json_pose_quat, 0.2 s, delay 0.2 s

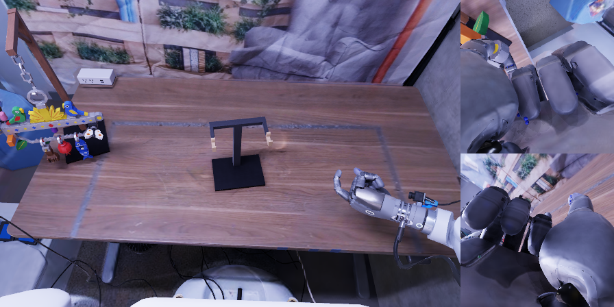R 483 -290 184, 98 21 -2, 21 -98 -5, 39, tips -52 -140 241, -48 -187 240, -19 -135 143, 4 -133 146, 21 -137 140. L 531 691 237, -1 12 -99, 93 37 4, 12, tips -76 156 213, -77 177 215, -35 141 113, -14 141 110, 7 145 107. Camera 30 10 881, 58 4 -81, 6 -100 0
{"right": {"position": [0.483, -0.290, 0.184], "rotation": [0.091, -0.712, -0.056, -0.694], "gripper": 0.039, "thumb": [-0.052, -0.140, 0.241], "index": [-0.048, -0.187, 0.240], "middle": [-0.019, -0.135, 0.143], "ring": [0.004, -0.133, 0.146], "little": [0.021, -0.137, 0.140]}, "left": {"position": [0.531, 0.691, 0.237], "rotation": [0.037, -0.560, -0.826, -0.049], "gripper": 0.012, "thumb": [-0.076, 0.156, 0.213], "index": [-0.077, 0.177, 0.215], "middle": [-0.035, 0.141, 0.113], "ring": [-0.014, 0.141, 0.110], "little": [0.007, 0.145, 0.107]}}

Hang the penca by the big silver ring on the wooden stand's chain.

{"right": {"position": [0.484, -0.290, 0.184], "gripper": 0.041}, "left": {"position": [0.527, 0.702, 0.245], "rotation": [0.057, -0.560, -0.824, -0.063], "gripper": 0.006, "thumb": [-0.076, 0.155, 0.213], "ring": [-0.014, 0.141, 0.109]}}
